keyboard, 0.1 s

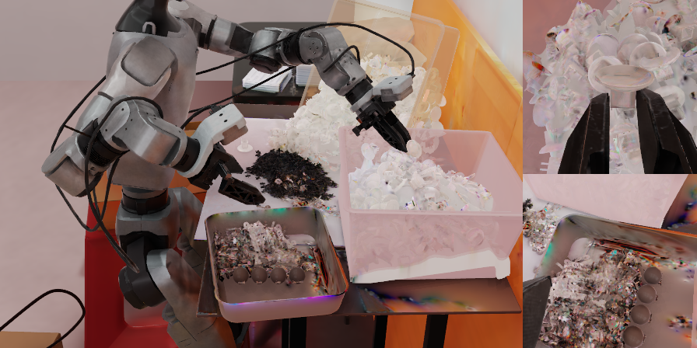R -21 526 935, 74 58 33, 36 6 -93, 82. L 245 557 1121, 64 64 -42, -62 11 -78, 12. Camera 698, 0 48 88, 100 0 0

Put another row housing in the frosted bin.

L> d1 f5 s2 x12
